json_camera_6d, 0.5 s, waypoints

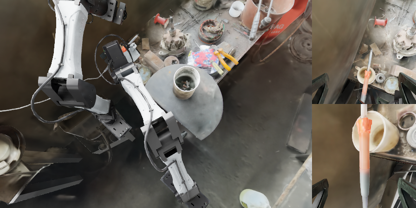R -178 -192 809, -33 -39 86, 59 63 51, 97. L -162 -345 673, 24 -30 92, 92 37 -12, 98. Camera 849, 0 -29 -96
{"right": {"position": [-0.178, -0.192, 0.809], "rotation": [0.742, -0.670, -0.022, 0.586, 0.632, 0.508], "gripper": 0.097}, "left": {"position": [-0.162, -0.345, 0.673], "rotation": [0.304, -0.881, -0.363, 0.922, 0.367, -0.119], "gripper": 0.098}}

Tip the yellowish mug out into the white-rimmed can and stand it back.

{"right": {"position": [-0.171, -0.185, 0.772], "rotation": [0.748, -0.664, -0.022, 0.572, 0.627, 0.528], "gripper": 0.098}, "left": {"position": [-0.162, -0.345, 0.673], "rotation": [0.304, -0.881, -0.363, 0.922, 0.368, -0.120], "gripper": 0.098}}
